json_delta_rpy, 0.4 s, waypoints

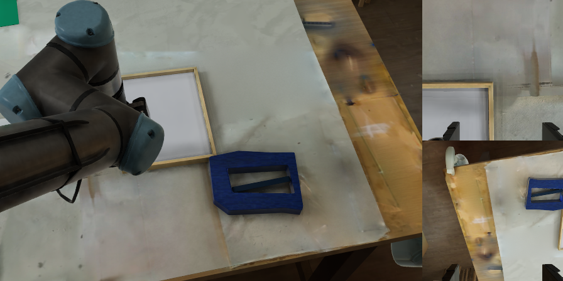R 371 -366 430, 46 0 -89, -1 100 0, 87. L 523 116 62, 3 -1 -100, -13 99 -1, 87. Camera 5 -12 872, 53 -6 -84, -4 -100 5

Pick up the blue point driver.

{"left": {"position": {"x": -4.9, "y": -13.7, "z": -32.7}, "rotation": {"roll": 0.6, "pitch": 1.8, "yaw": 0.6}}}
